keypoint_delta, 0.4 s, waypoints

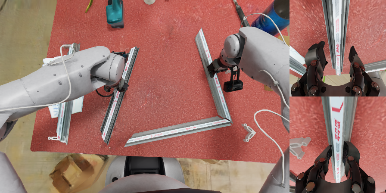R 318 728 284, 1 100 0, -98 1 -21, 25. L -115 692 195, 0 100 0, 96 0 -27, 52. Camera 753, 0 97 22, 100 0 0

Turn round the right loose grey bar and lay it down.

R497502495487500498514500503 L500500500504500499496500501
